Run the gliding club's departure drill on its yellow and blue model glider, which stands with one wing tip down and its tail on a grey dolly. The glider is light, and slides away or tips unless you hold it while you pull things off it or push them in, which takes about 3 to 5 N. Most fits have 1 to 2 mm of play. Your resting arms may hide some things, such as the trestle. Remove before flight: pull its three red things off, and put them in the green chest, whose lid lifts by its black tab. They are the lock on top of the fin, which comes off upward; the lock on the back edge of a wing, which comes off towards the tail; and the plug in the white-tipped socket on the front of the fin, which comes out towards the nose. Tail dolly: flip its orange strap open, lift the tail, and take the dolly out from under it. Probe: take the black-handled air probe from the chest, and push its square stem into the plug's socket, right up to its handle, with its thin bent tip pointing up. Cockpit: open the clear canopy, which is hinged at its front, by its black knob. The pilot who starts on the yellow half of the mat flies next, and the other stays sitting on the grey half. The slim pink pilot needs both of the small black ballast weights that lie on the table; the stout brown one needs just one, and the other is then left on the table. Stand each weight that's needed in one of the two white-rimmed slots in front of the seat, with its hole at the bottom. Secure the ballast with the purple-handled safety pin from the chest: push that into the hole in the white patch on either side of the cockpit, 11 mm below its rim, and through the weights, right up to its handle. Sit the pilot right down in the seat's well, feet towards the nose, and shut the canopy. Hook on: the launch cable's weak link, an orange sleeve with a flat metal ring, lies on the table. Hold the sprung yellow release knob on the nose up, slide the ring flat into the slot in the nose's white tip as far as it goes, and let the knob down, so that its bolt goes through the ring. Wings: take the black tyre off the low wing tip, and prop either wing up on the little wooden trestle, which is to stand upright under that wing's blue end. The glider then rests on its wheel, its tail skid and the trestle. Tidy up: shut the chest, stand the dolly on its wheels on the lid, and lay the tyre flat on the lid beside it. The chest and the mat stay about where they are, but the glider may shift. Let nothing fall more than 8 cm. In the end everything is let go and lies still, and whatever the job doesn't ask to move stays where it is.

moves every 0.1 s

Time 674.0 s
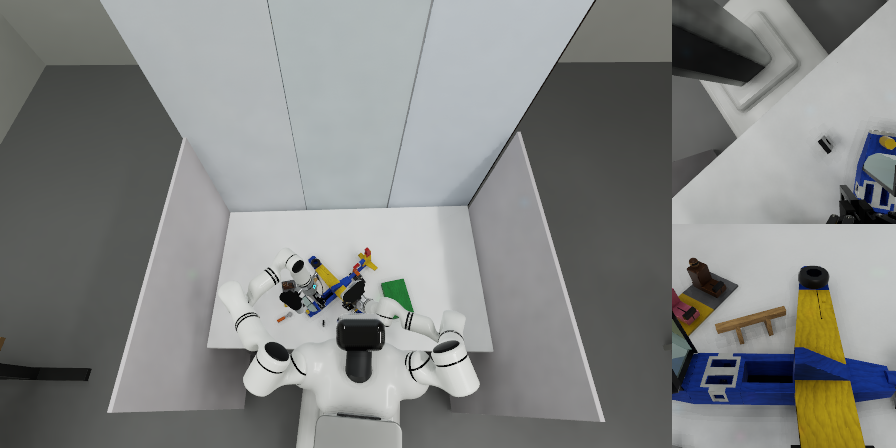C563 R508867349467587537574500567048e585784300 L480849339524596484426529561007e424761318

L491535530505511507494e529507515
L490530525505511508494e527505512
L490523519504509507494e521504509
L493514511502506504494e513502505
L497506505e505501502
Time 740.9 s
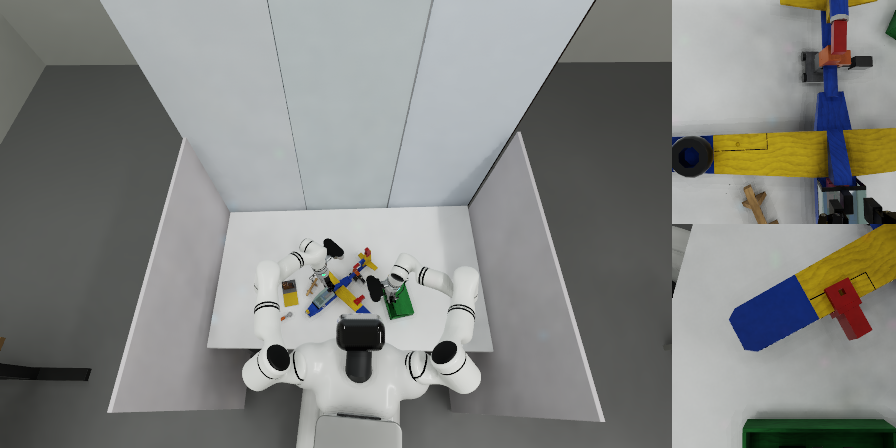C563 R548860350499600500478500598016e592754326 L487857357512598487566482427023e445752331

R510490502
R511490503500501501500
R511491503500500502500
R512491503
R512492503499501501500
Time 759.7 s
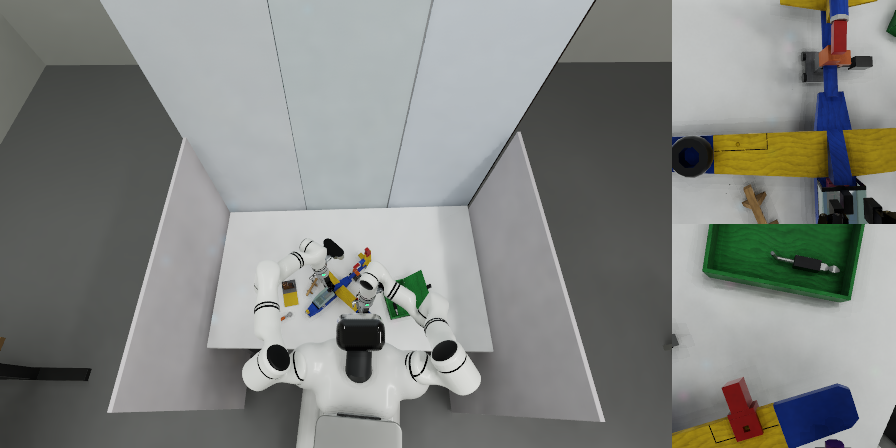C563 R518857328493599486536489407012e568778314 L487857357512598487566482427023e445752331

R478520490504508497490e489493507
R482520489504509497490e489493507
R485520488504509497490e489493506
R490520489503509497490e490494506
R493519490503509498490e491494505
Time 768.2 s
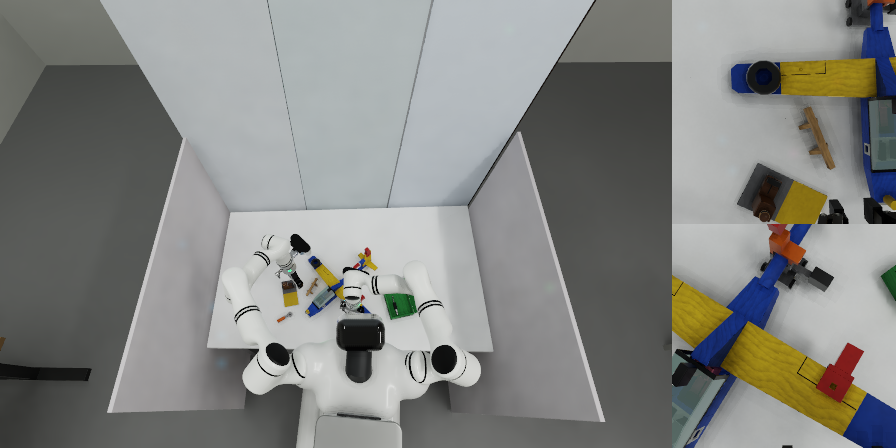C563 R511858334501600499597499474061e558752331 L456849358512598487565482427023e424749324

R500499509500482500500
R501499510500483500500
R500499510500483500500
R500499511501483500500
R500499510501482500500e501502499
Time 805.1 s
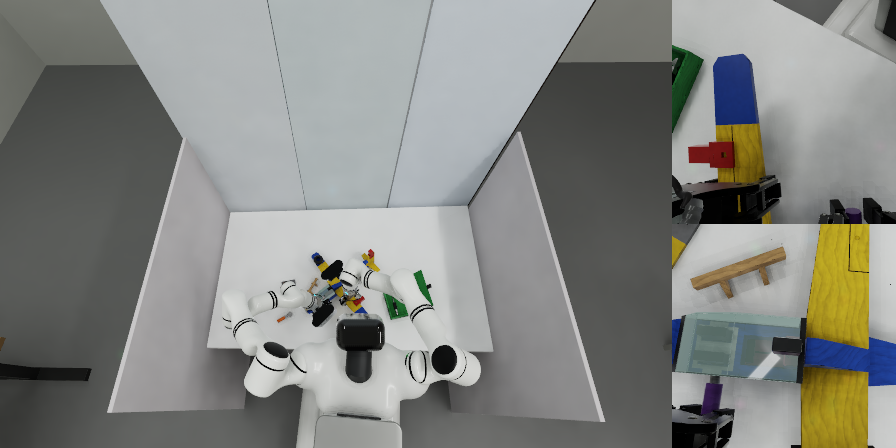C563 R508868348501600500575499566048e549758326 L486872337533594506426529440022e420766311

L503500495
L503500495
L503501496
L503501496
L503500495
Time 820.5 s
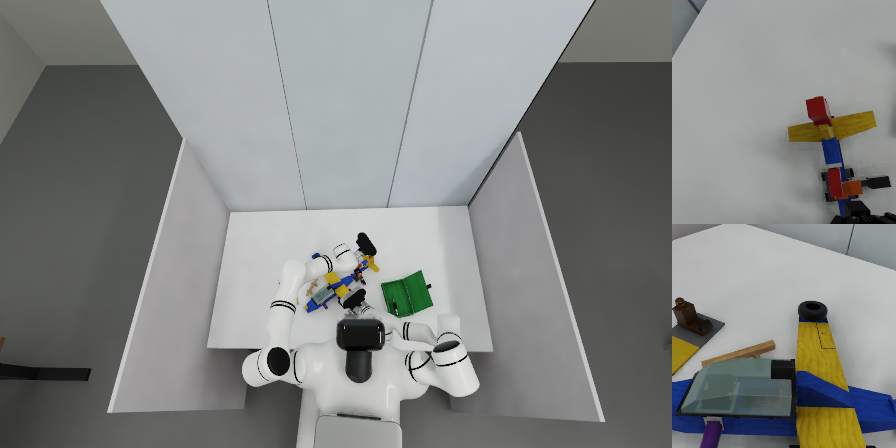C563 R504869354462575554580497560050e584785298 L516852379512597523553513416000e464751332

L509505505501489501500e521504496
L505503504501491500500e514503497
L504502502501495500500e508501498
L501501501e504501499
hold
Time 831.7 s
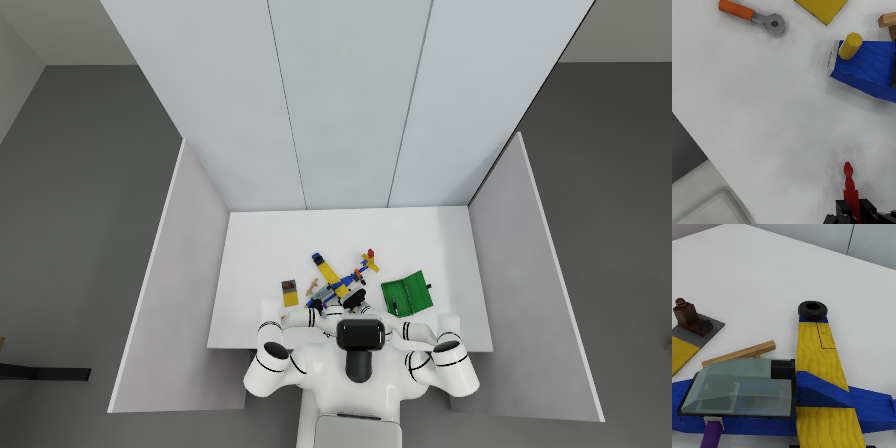C563 R504869354462575554580497560050e584785298 L490875319494600507558497582012e445782310

L506508490500489505490e524506499
L503505494500494504490e516503499
L501502497e507501500
hold
hold
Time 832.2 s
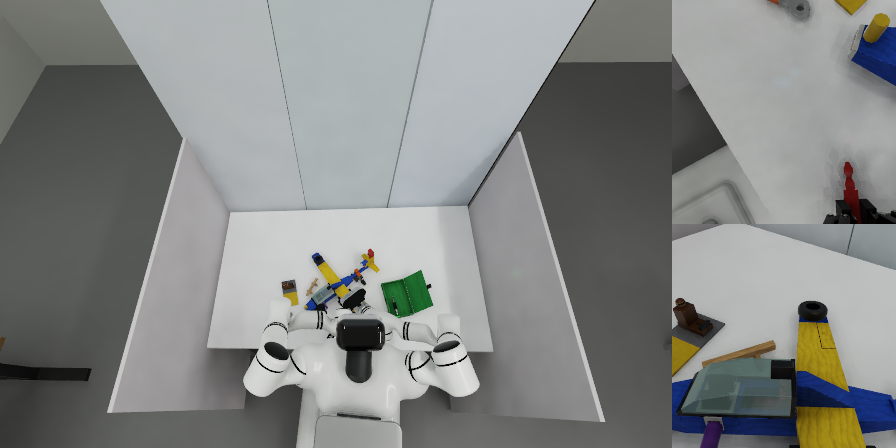C563 R504869354462575554580497560050e584785298 L492877317489599507551500586012e451783310

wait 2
L499502500
L499504500
L500506500
L500507499
L500505499
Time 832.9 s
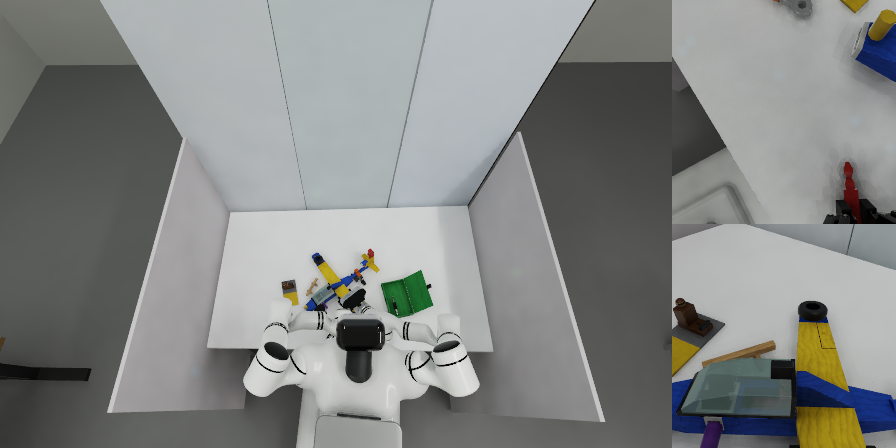C563 R504869354462575554580497560050e584785298 L491879317489599506551500586012e451783309

L500505500
L500505500
L500504500
L501502500
L500501500500500500514
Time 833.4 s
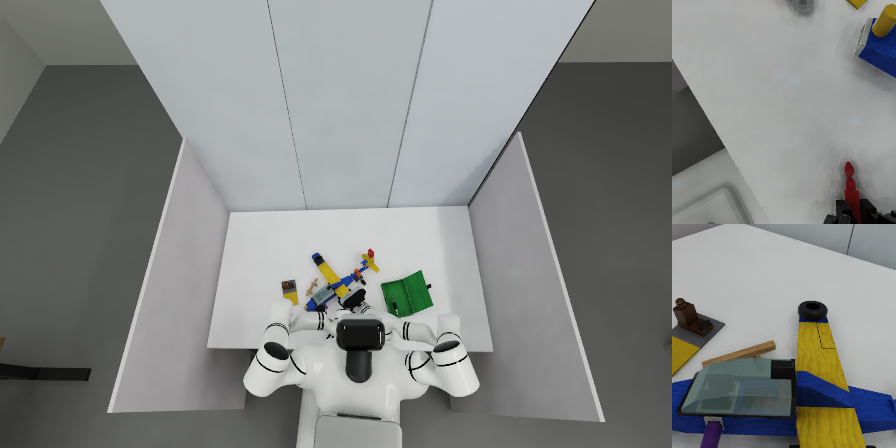C563 R504869354462575554580497560050e584785298 L491881317489599506551500586013e452784309

L500501500500500500513
L500501500500500500510
hold
hold
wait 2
R500500499500500500514
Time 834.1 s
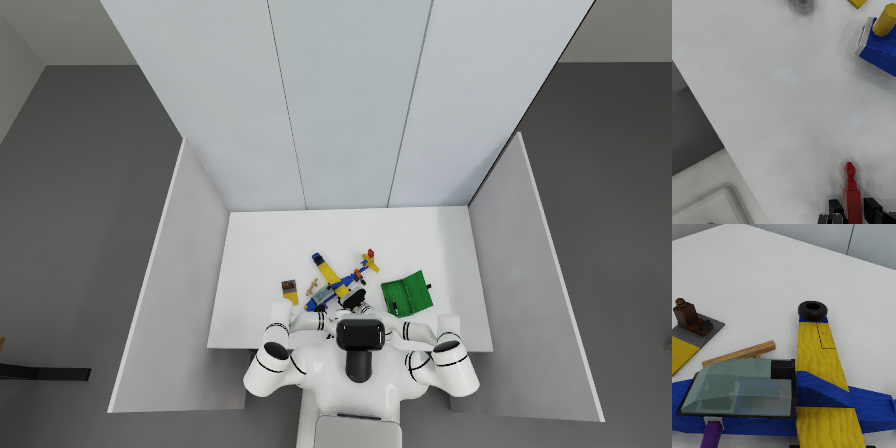C563 R504869354462575554580497560050e584785298 L491881317489599506551500586024e452784309

R500500500500500500513
R500500500500500500511
hold
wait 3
L500498500
L501496500
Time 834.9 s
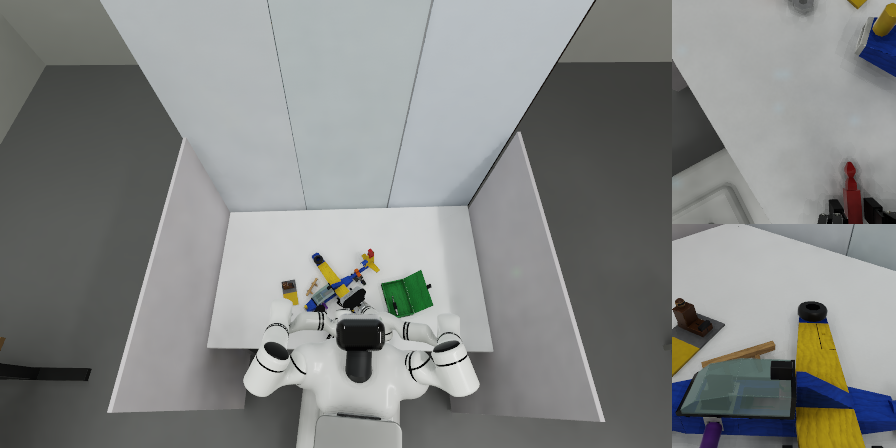C563 R504869354462575554580497560061e584785298 L491881317489599506551500586024e452784309

L501497500
L501496500
L500496500
L500496501
L500496501
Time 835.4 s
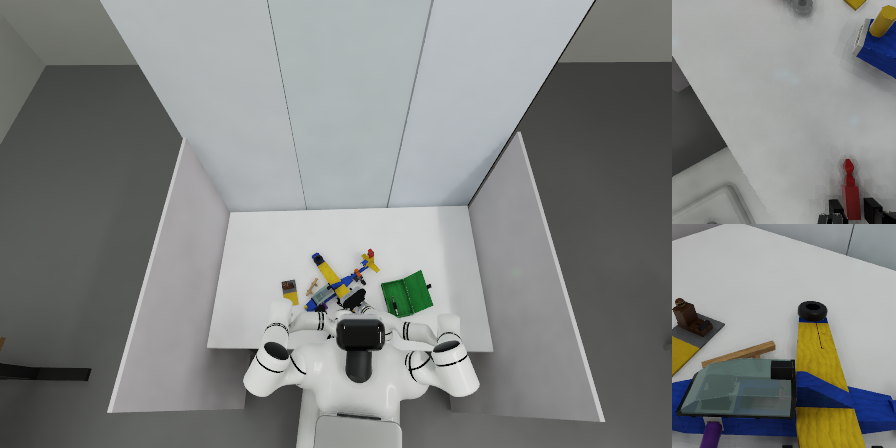C563 R504869354462575554580497560061e584785298 L491879317489599507551500586024e452784309

L500495501
L500496501
L500496501
L500496500
L500496500
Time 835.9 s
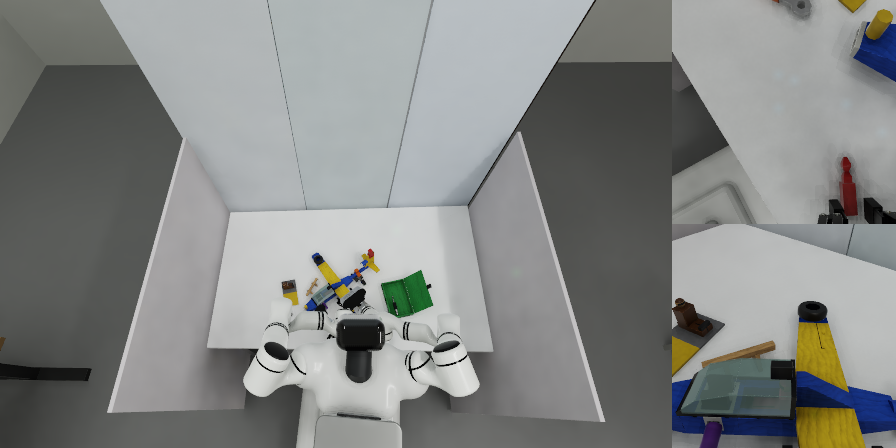C563 R504869354462575554580497560061e584785298 L492878317489599506551500586024e452783309

L500496501
L500496501
L500497501
L499497501
L500497501e500495506
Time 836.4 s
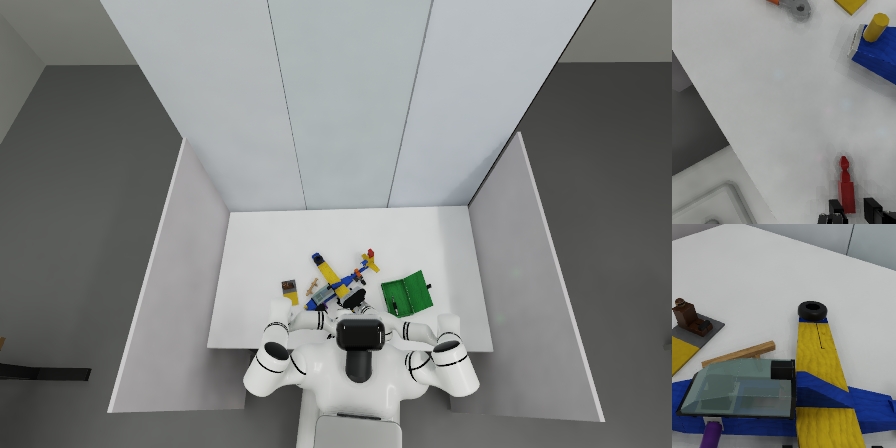C563 R504869354462575554580497560061e584785298 L492877317489599506551500586024e452783310

Le500496505
hold
hold
hold
L495498501e494499500
L483493504500499499500e480496501
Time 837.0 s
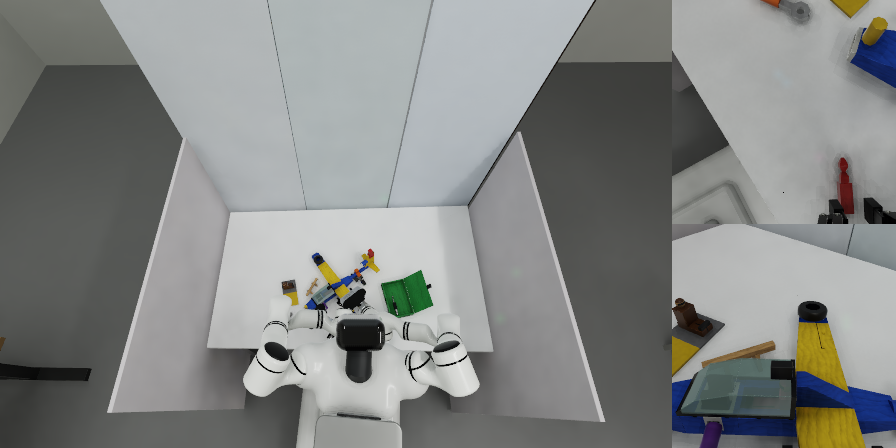C563 R504869354462575554580497560061e584785298 L491875317490599507551500586024e449781311

L467487507499497499500e463491501
L452480508499497499500e449486498
L443474505e441480493
L438470500e439475487
L441468495501500501500e444471483
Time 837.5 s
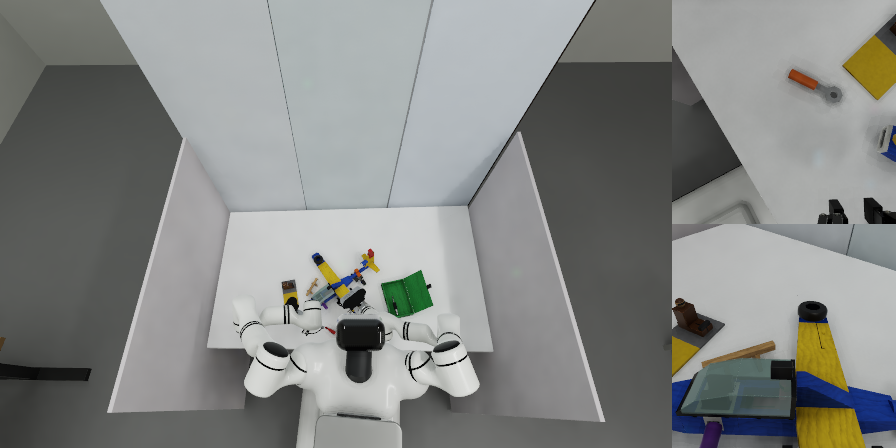C563 R504869354462575554580497560061e584785298 L465863320491599506549499587024e424773308

L447469491e452471482
L459474490500501502500e465475483
L474483493e480484489
L491493496e492493496
L498498499
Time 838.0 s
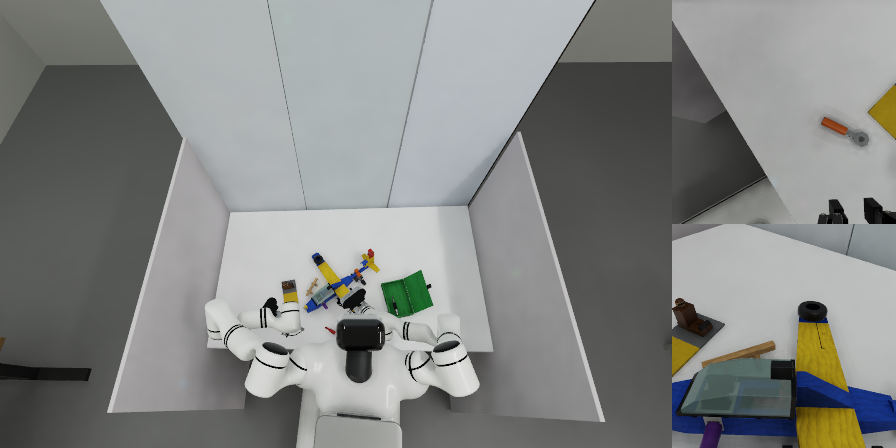C563 R504869354462575554580497560061e584785298 L451854317489599507550500586024e411763303

hold
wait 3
R502498498
R503496497
R505494495
R506493494
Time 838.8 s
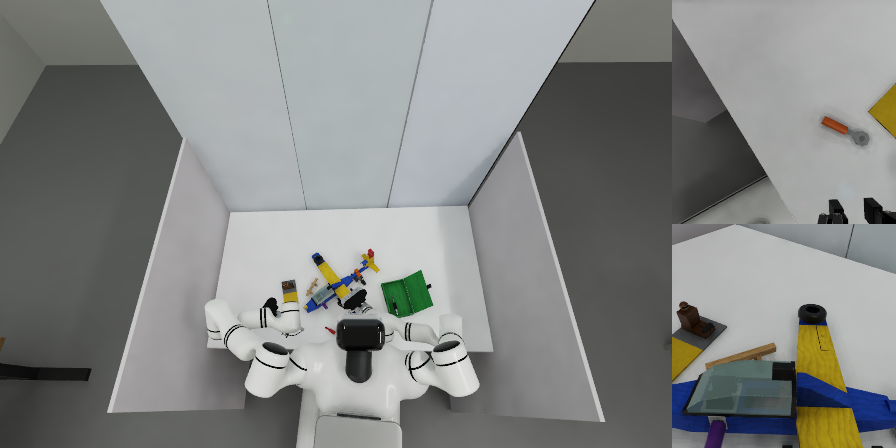C563 R504866353462575554580497560061e585785298 L451854316489599506550500586024e410763303

R506493494
R506493495
R504491497500500499491
R503490498500500499491
R502489500500500500485e504500497
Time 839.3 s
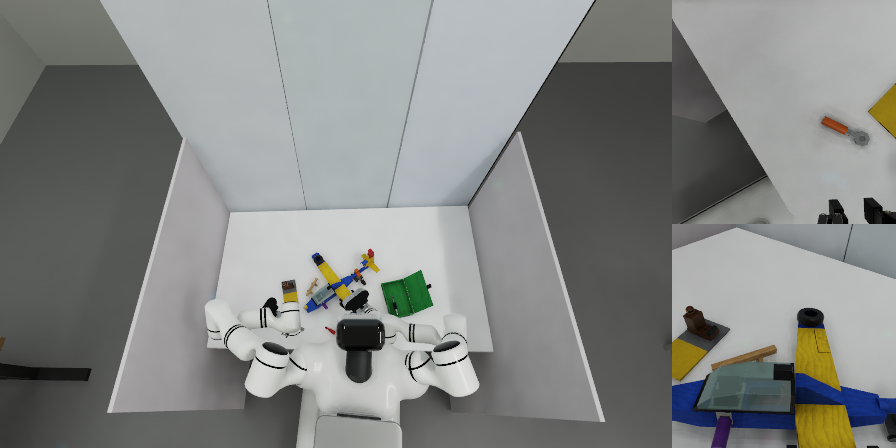C563 R506861351462575554579497561052e588784298 L451854316489599507550500586024e410763303

R501489501500500500490e503500497
R502490500500501500485
R502490500500501500489
R501489501500500500485
R501489501500500500490
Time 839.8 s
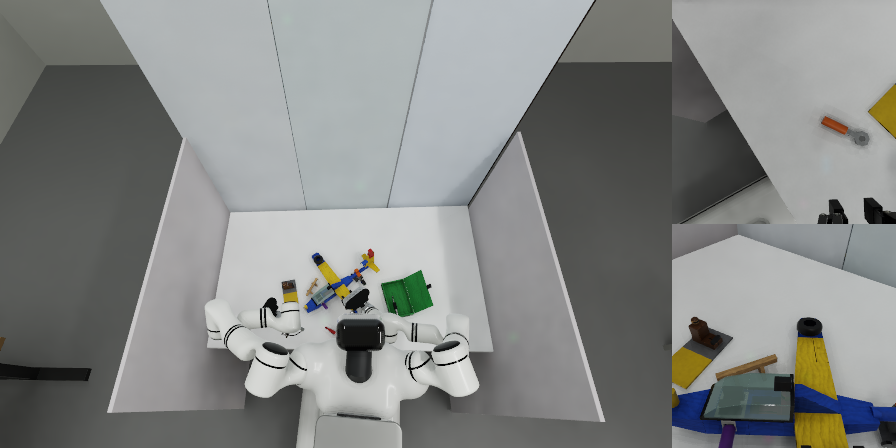C563 R506856350462575554580497561030e590784297 L451854316489599507550500586024e410763303

R501492502501500500492
R501496502
R501499501
R501499501
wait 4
R497502497499499499500e497499503
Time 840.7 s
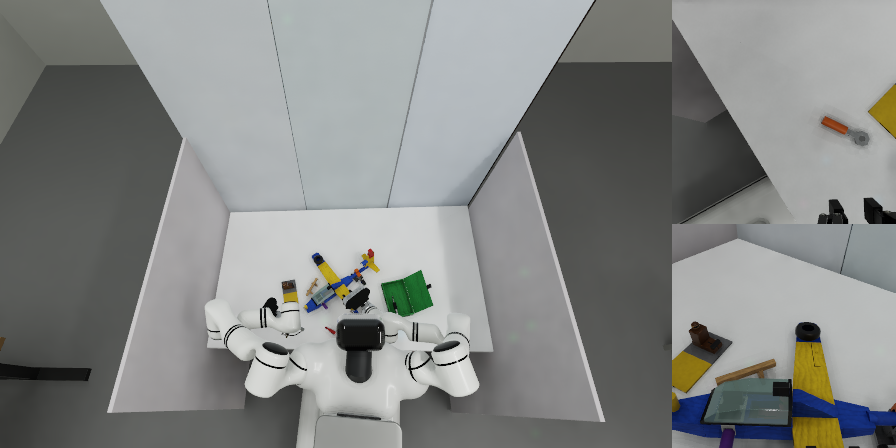C563 R506854351462575554580497561025e590783299 L451854316489599507550500586024e410763303

R489508487496496498500e493498510
R479516473492491498500e487496517
R473521462489487497500e481494522
R474524455488486494500e475492526
R478525451487485492500e470489528
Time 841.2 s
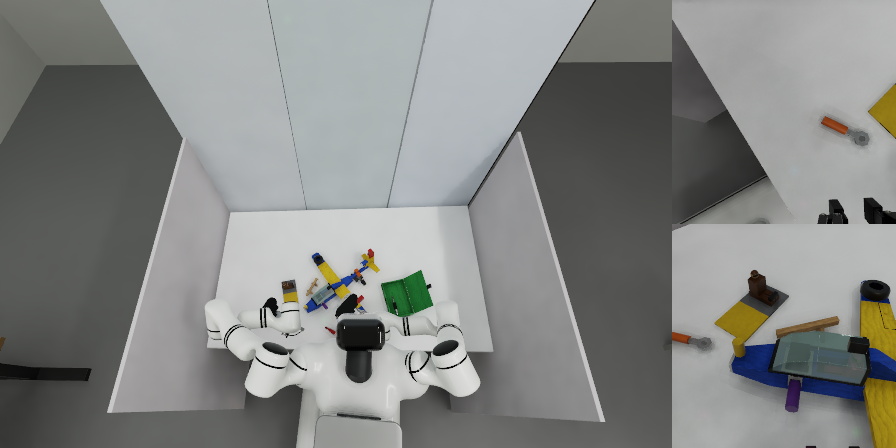C563 R497865334461586533567502574025e582780308 L451854316489599507550500586024e410763303

R486524452488485491500e469487527
R496522458489487490500e469485524
R502519464491488489500e470486520
R505514472493490490500e473487515
R505509480495493493500e479489511
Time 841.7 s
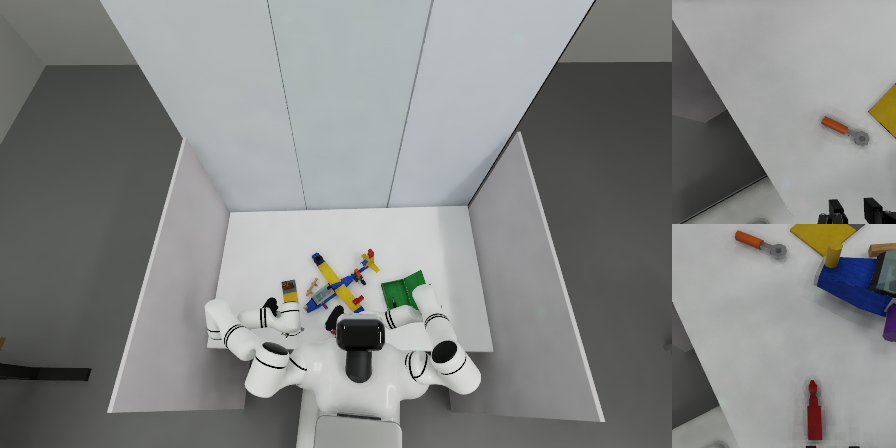C563 R498875316473596511551504586025e569774318 L451854316489599507550500586024e410763303

R503505488497496496500e487493506
R500502495e493498502
R498501497
R499500497
R499500497
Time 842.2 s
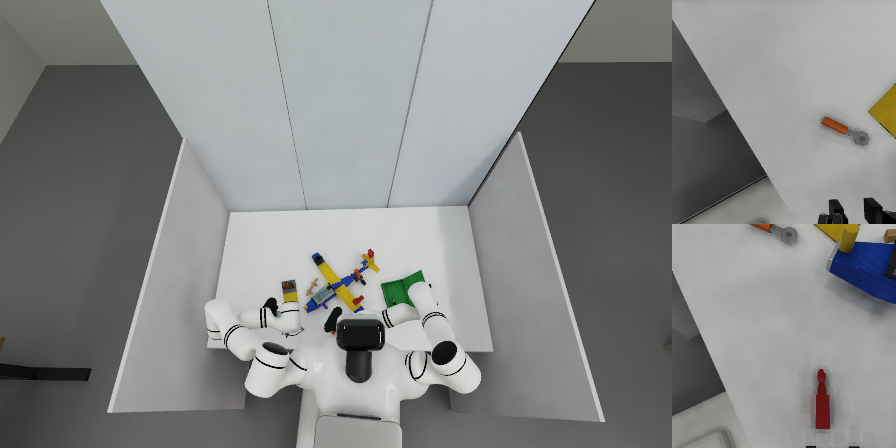C563 R499876314475597509549504587025e566772320 L451854316489599507550500586024e410763303

R499500498
R499500498
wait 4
R498501501
R495502503
R492503505e498510490
R489502505e498512488
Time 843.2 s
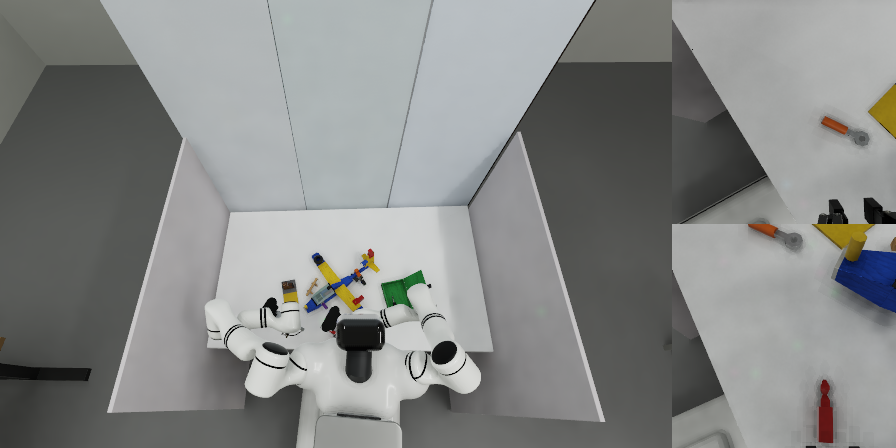C563 R496876316475596509548504588025e565773318 L451854316489599507550500586024e410763303

R491504503
R492504504
R493502503
R494502503e498507492
R494503503e498509490
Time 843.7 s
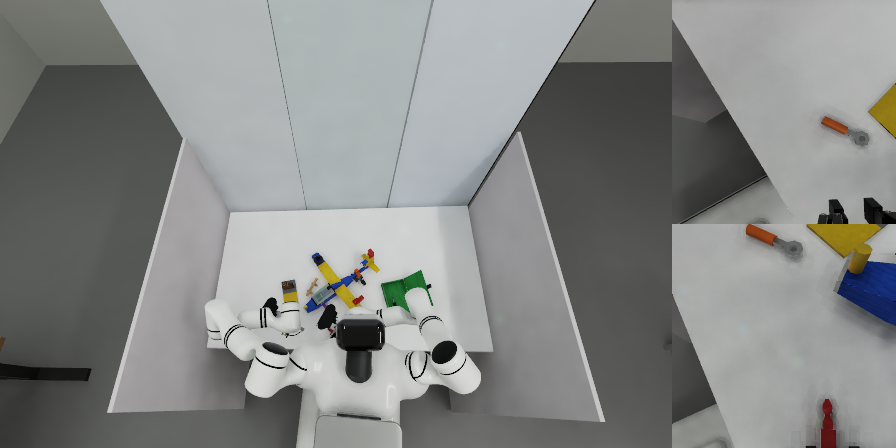C563 R492878317475596509548505587025e562776315 L451854316489599507550500586024e410763303

R496505501
R497505501
R497505501
R498505500
R499504499
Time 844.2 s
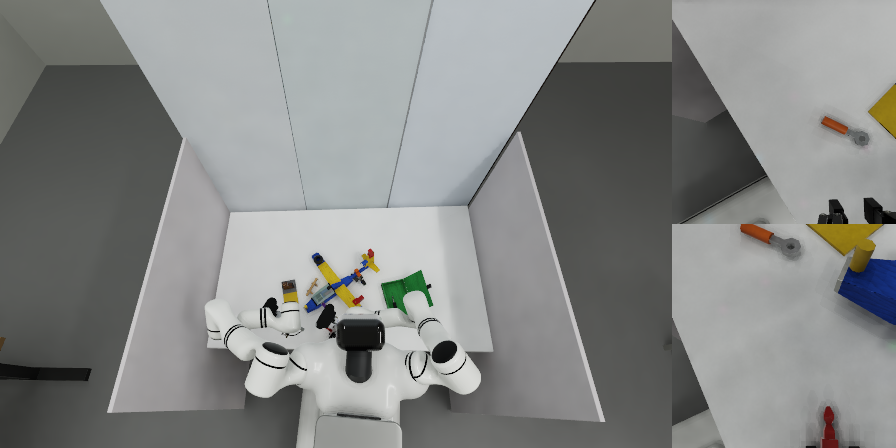C563 R491881318475596509549505587025e561778313 L451854316489599507550500586024e410763303

R499502499
R500501500500501500475e501505495
R500501500500501500475e502504495
R501501500500501500487
R501500500500500500490
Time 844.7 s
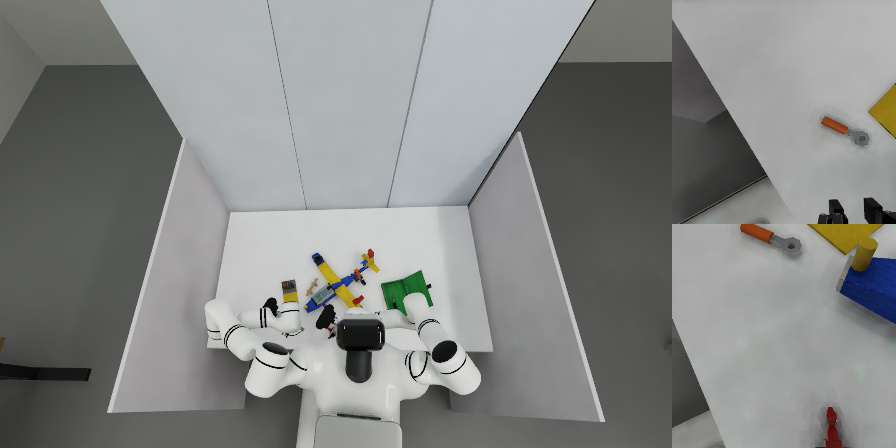C563 R491881318475596509549505587011e561778312 L451854316489599507550500586024e410763303

R501500500500500500490
R501501500500500500490
R501497501
R500494501
R501491501
R501489502
R501491503
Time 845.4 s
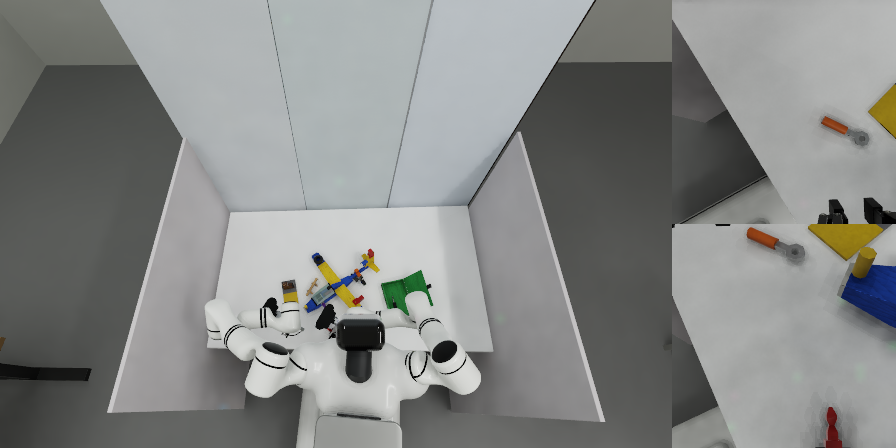C563 R491878317475596508549505587011e562778313 L451854316489599507550500586024e410763303

R500495503
R500498502
R500499502
R500499502
R500499502
hold
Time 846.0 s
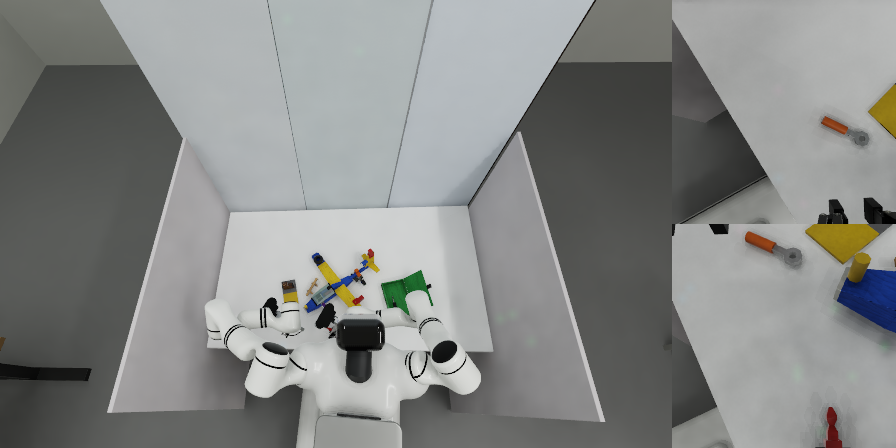C563 R491877318475596509549505587011e563777315 L451854316489599507550500586024e410763303

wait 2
R503493505500502499490e502497504
R510477518499506499490e509488514
R517456532498509498490e516476525
R522438541498509498490e520465531
R520429537500506499490e520460531
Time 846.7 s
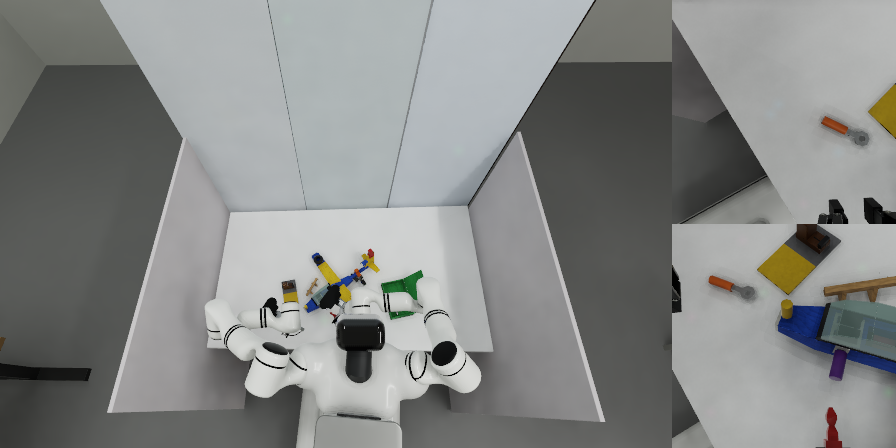C563 R497856329478597508559507580011e568768323 L451854316489599507550500586024e410763303

R518435527501503499490e517462524
R513457515e510474515
R507482507e504489506
R503497502
R500500499
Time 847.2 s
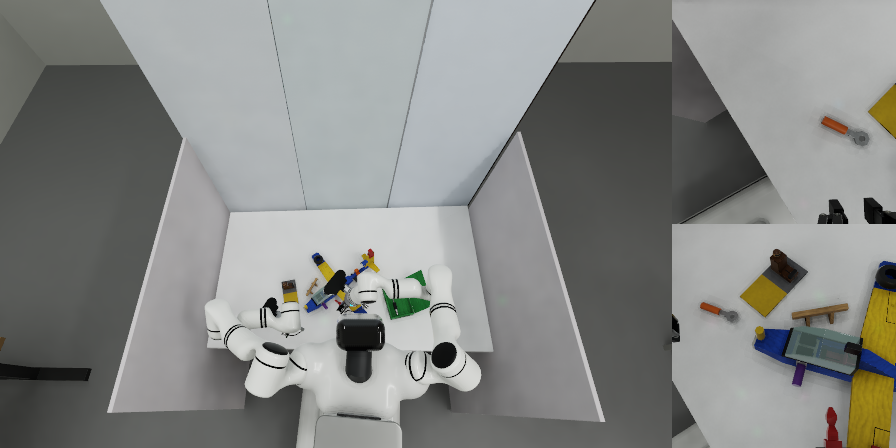C563 R501841335479597509561506579011e573759329 L451854316489599507550500586024e410763303

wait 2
R502503503e503502499
R510512513500502501490e513505496
R523523526499505503490e527509491
R541534538499508502490e538512485
R560542543500510501490e544513479
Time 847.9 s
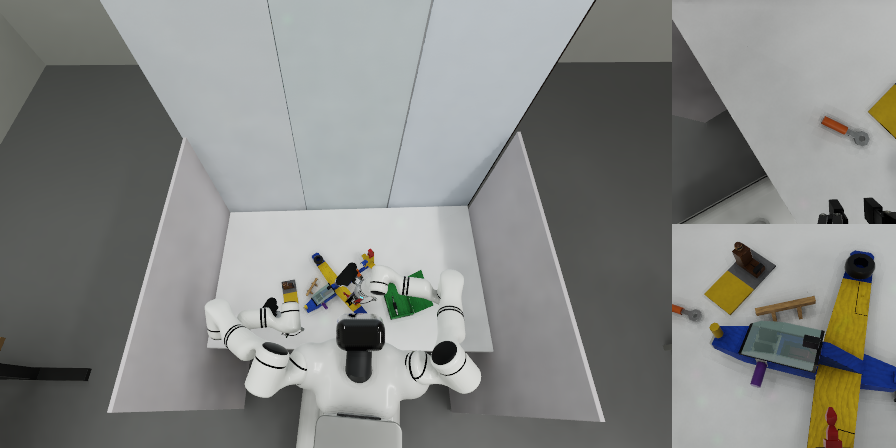C563 R512851347476596510564508576011e583762324 L451854316489599507550500586024e410763303

R574546539502510500490e546512474
R586546533503510498490e544510471
R588542523504508496490e538507471
R576532513503506495490e529504475
R549520504502504497490e517503484
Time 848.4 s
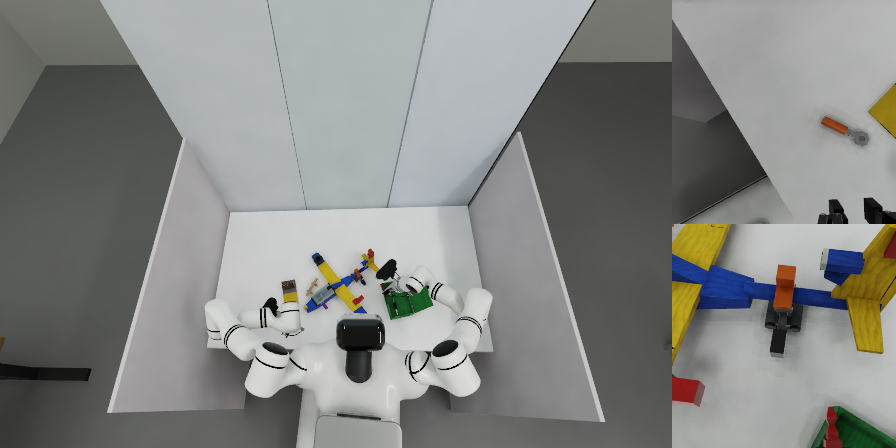C563 R550871360482597519573500569011e601766313 L451854316489599507550500586024e410763303

R520508501e507501493
R504502500
hold
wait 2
R500504500
R500507500
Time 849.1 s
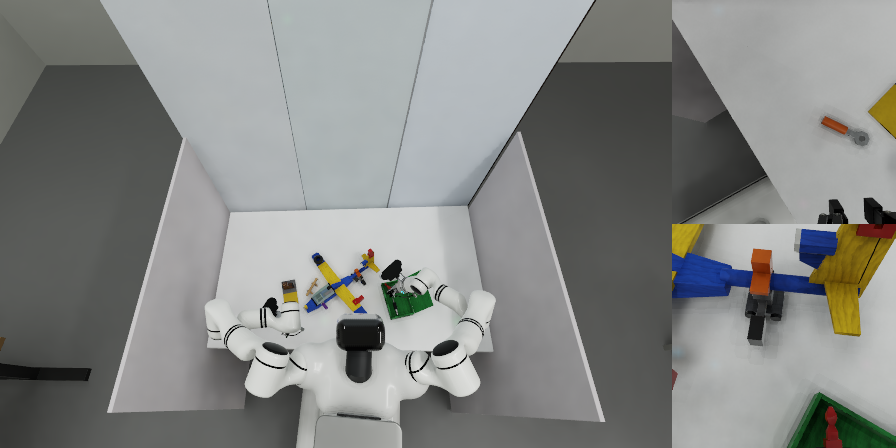C563 R554872361483596520574499568011e603766311 L451854316489599507550500586024e410763303

R499509499
R498510498499499500490
R498509498
R497507499
R497507500
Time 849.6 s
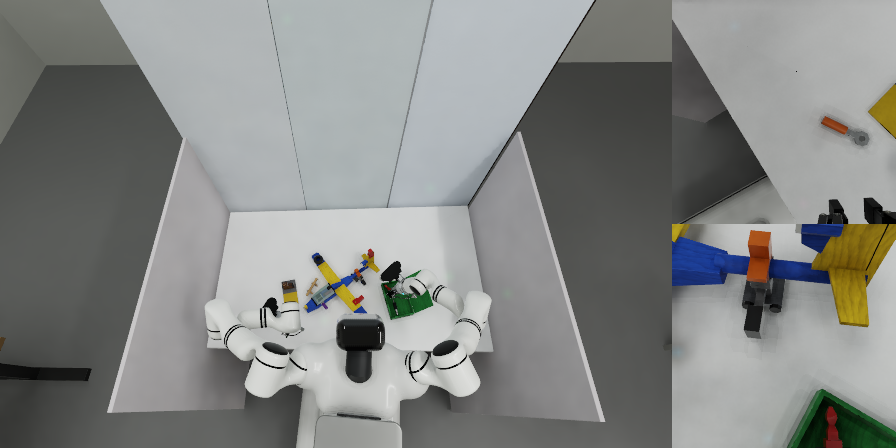C563 R554877360483597519573499568011e601768311 L451854316489599507550500586024e410763303

R498505499
R497505499
R498506499
R498504499
R498503499
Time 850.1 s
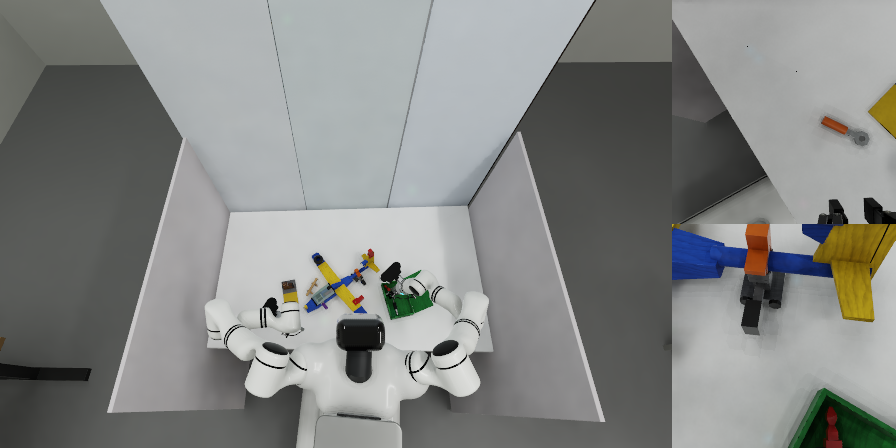C563 R554879360483597519573499568011e599769311 L451854316489599507550500586024e410763303

R498503499
R497502499500500500514
R497500499500500500509
R498500498500500500506
hold
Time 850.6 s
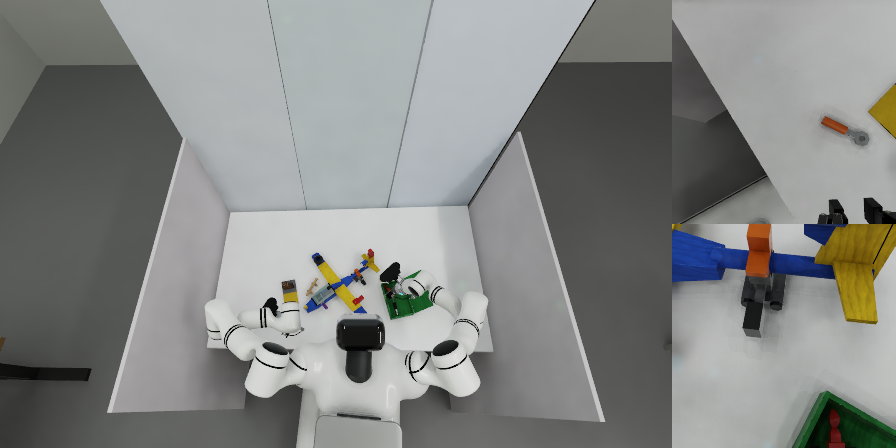C563 R553879361483597519574499568019e599769311 L451854316489599507550500586024e410763303

hold
hold
R500499499
R500497499
R501493499
R504491499
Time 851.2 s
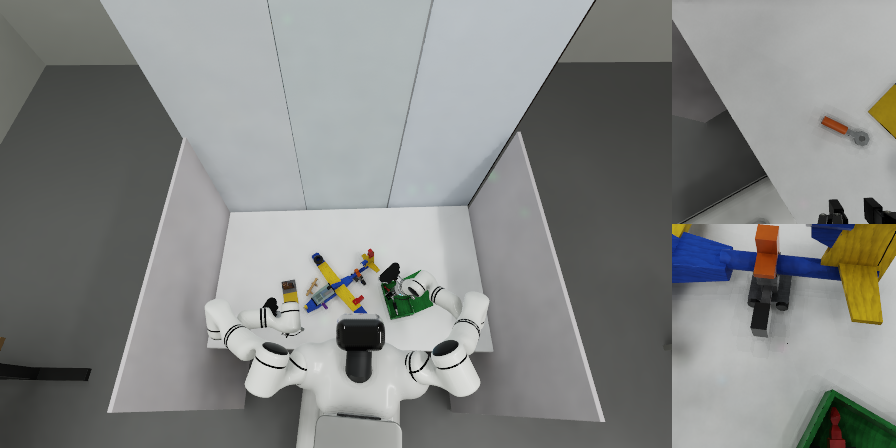C563 R553878359483597519573500568019e600769311 L451854316489599507550500586024e410763303

R505490500
R504491500
R503494501
R503497501
R502498502
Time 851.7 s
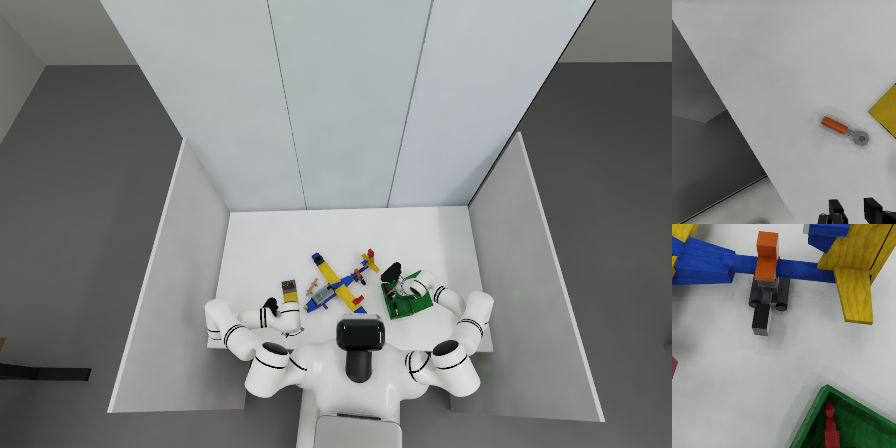C563 R554875359483597519573500568019e602767310 L451854316489599507550500586024e410763303

R502498502
R501498502
R501499501
hold
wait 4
L502501501500502500500e501500501
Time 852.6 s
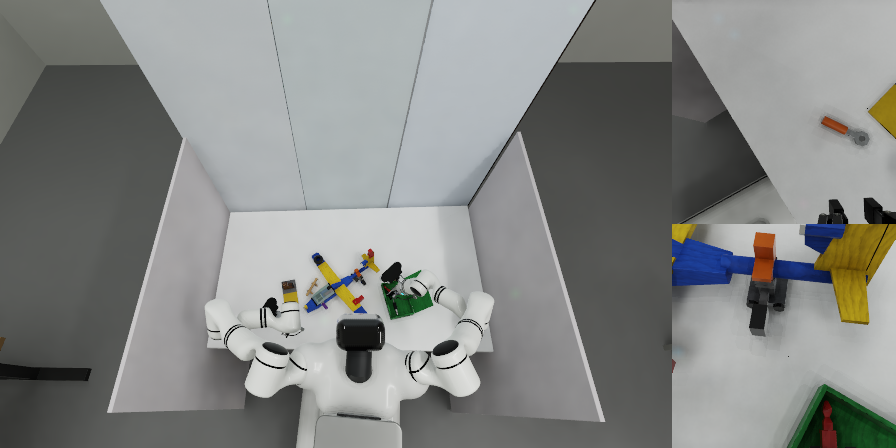C563 R554875359483597519573499568019e602767310 L451854317489599507551500586024e411763303

L508502506500507499500e504500506
L517503513501513498500e509500512
L526504520501518498500e514500519
L533504524502523498500e520499524
L539503527503527497500e523497526
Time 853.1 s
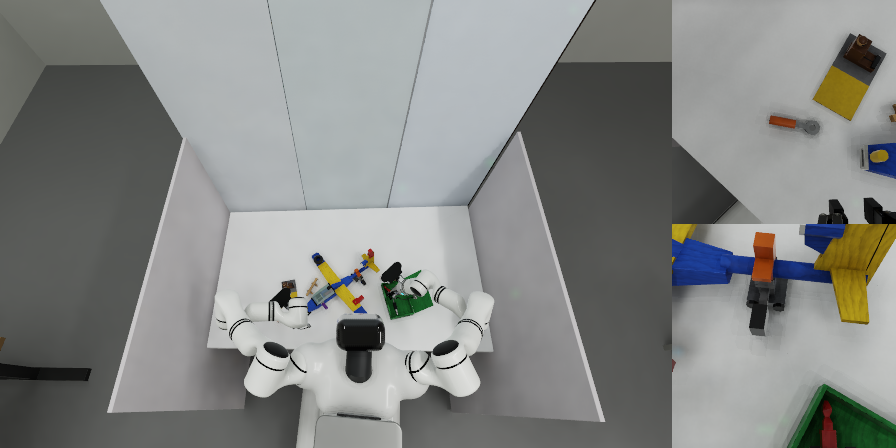C563 R554875359483597519573499568019e602767310 L462855325495599511575496566024e417762311

L544502529503531498500e527495528
L547501530504534499500e532494529
L550500529505535500500e535492528
L550499527505535501500e537490526
L550497525506536502500e538488523
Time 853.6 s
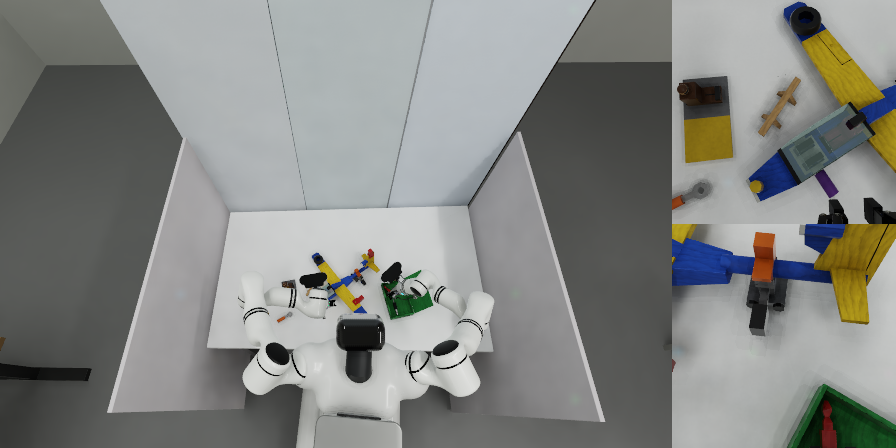C563 R554875359483597519573499568019e602767310 L487855340505598519600494507024e434758324

L548496523507534502500e537487520
L546496520507532503500e536487516
L541495517507529503500e534488512
L536495514507525503500e529489509
L529496511506521503500e524491506
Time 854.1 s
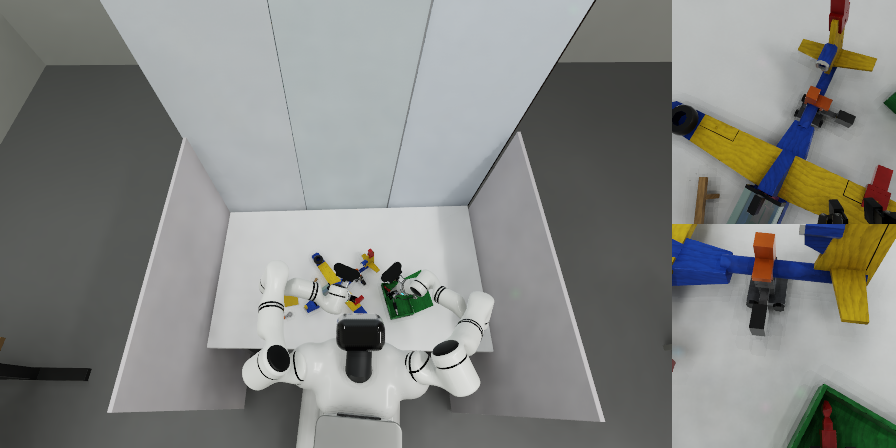C563 R554875359483597519573499568019e602767310 L508853350512596527589502454024e450753331

L522497507504516502500e518493504
L512498504502509501500e511496502
L505500501501503501500e505499501
hold
hold
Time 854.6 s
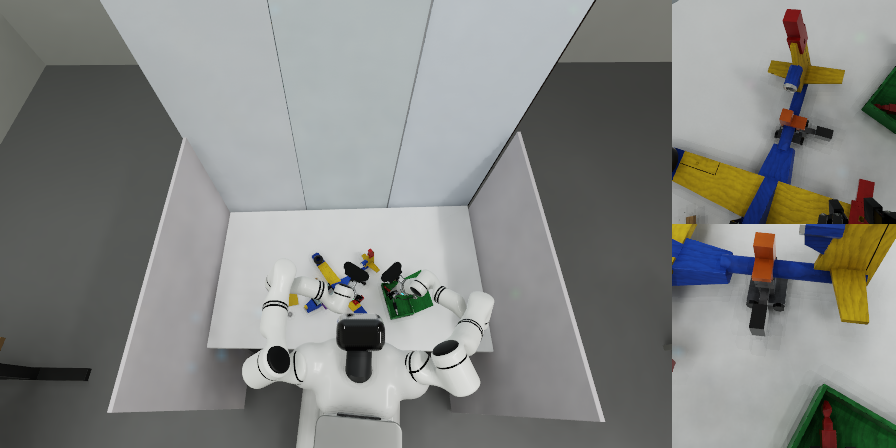C563 R554875359483597519573499568019e602767310 L513852351514595528583505444024e454751332

hold
hold
L499502503e500500500
L499506510501504501500e500500500
L499510520501508502500e501499500
L498512530502510502500e501498501
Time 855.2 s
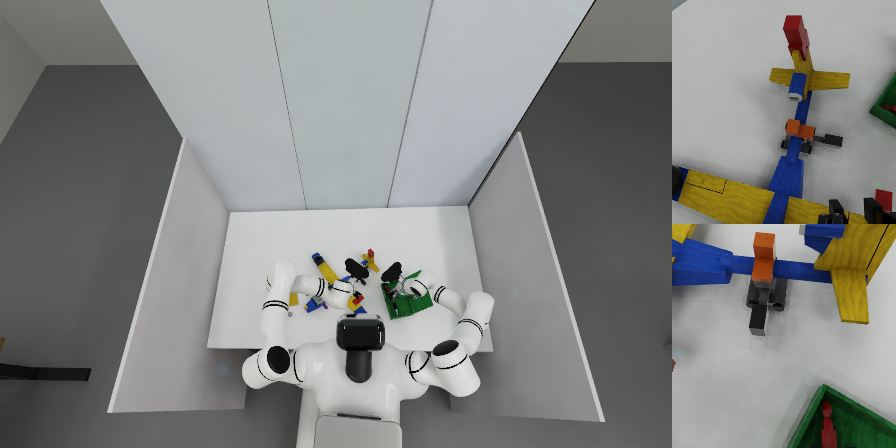C563 R554875359483597519573499568019e602767310 L512855357514595529577508437024e455751332

L497511539504510501500e501498501
L496508544506510500500e501498501
L496503544507510500500e501498501
L497500537507508500500e501499500
L498498525505504500500e501499500
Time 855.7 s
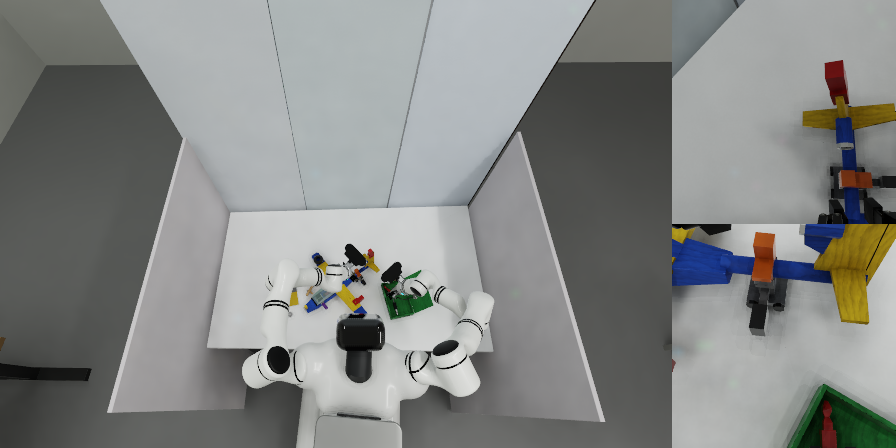C563 R554875359483597519573499568019e602767310 L510858377518591536565516426024e455750333

L499499510e500499500
hold
hold
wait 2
L503502501500501500507
L505503502500503500507
